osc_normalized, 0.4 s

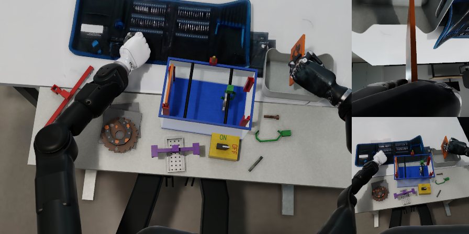R 650 -225 207, 81 18 -56, -18 98 5, 6, tips -33 93 166, -35 127 175, -33 94 115, -52 95 112, -70 99 108. L 644 252 28, 41 40 -82, 70 -71 0, 27, tips 3 91 164, 5 141 177, 14 99 111, 32 102 111, 50 107 111. Camera 145 10 1279, 25 5 -97, 20 -98 0

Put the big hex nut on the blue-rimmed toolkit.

[-0.004, 0.026, -0.057, -0.084, -0.003, 0.009, 1.00, 0.000, 0.000, 0.000, 0.000, 0.000, 0.000, 0.000, 0.000, 0.000, 0.000, 0.000, 0.000, 0.000, 0.000, 0.000, 0.000, 0.003, 0.061, 0.005, 0.002, 0.005, 0.21, 0.000, 0.000, 0.000, 0.000, 0.000, 0.000, 0.000, 0.000, 0.000, 0.000, 0.000, 0.000, 0.000, 0.000, 0.000]
